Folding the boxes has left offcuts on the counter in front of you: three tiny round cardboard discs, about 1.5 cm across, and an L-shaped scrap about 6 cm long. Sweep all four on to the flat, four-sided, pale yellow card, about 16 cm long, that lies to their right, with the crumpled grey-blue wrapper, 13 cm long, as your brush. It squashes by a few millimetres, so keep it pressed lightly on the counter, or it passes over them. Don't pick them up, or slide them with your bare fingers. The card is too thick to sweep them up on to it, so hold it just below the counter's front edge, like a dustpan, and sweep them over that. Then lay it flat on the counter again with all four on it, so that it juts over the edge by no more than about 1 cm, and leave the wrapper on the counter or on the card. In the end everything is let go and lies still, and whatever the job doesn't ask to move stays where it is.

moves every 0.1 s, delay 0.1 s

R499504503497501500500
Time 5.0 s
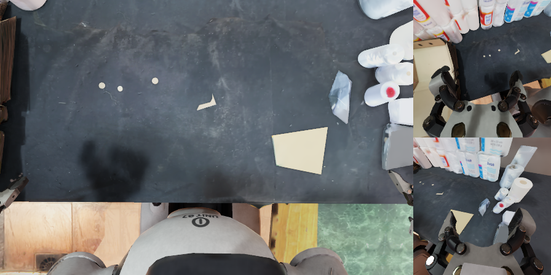C591 R611657241465525590593499536121e600674121 L414623241522558578596502472120e375641141

R497507507494502499500
R492516515487504497493
R490524521481507496493
R484532528474508496487
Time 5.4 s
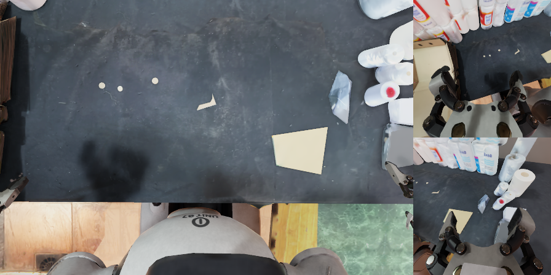C591 R611662245472538588596503529117e605669124 L414623241522558578596502472120e375641141

R482538532470509495491
R479540534469508494486
R479540535468509495490
R480539536468509495486
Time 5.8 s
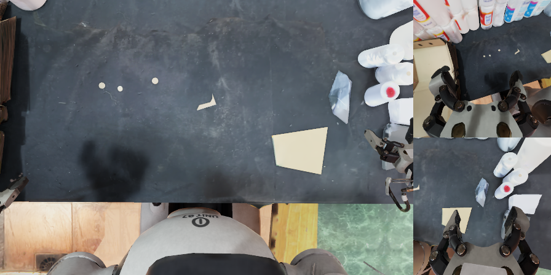C591 R606677258488573567599507510101e622655142 L414623241522558578596502472120e375641141

R480538536469509495491
R482533532473508497489
R483529528477506498493
R490519519485505498494
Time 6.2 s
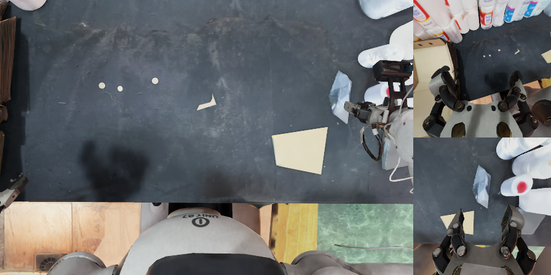C591 R600692270499594533600503495087e631649179 L414623241522558578596502472120e375641141

R496511514489504497500e492477535
R500502509495502498500
R502498504
hold
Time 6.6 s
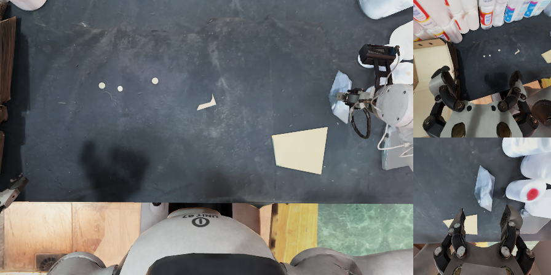C591 R598696275501598521600500491083e629644191 L414623241522558578596502472120e375641141

hold
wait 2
R500505501
R499510502
R499523503
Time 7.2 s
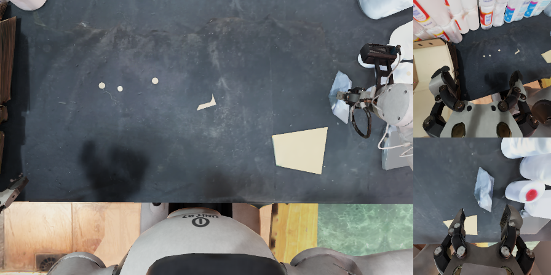C591 R598697275501598521600501491083e629644191 L414623241522558578596502472120e375641141

R499532505
R500533503499501500495
R500528503499501499495
R500521502499500499494
